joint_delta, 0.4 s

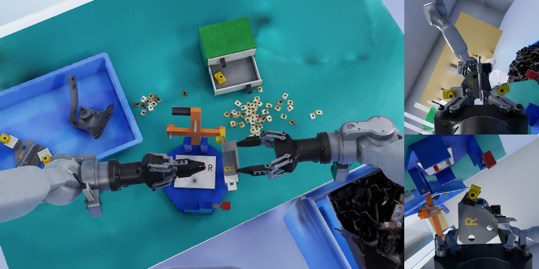R joints -145 -39 62 90 -72 -26 65, 379 -79 198, -8 99 -7, -88 -4 46, 72. L joints 155 36 -71 -101 20 -36 -46, 362 4 192, 9 -100 -1, -44 -3 -90, 14. Camera 115 3 1254, 29 0 -96, -2 -100 0

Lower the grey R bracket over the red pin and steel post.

R446498551481511476529486 L467524550500493511465499
